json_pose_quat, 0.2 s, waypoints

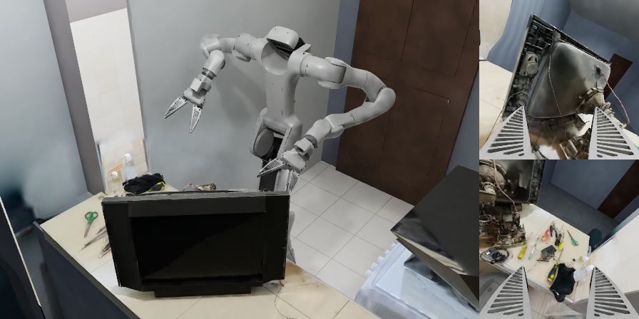R 366 -269 320, 76 1 -65, 32 -88 36, 119. L 401 290 285, 96 5 -26, 15 -90 40, 119. Camera 1511 1123 1347, -61 -55 -56, -67 74 0
{"right": {"position": [0.366, -0.269, 0.320], "rotation": [0.099, 0.880, 0.227, 0.404], "gripper": 0.119}, "left": {"position": [0.401, 0.290, 0.285], "rotation": [0.113, 0.771, 0.188, 0.598], "gripper": 0.119}}

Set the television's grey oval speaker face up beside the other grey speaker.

{"left": {"position": [0.444, 0.340, 0.302], "rotation": [0.218, 0.642, 0.372, 0.634]}}
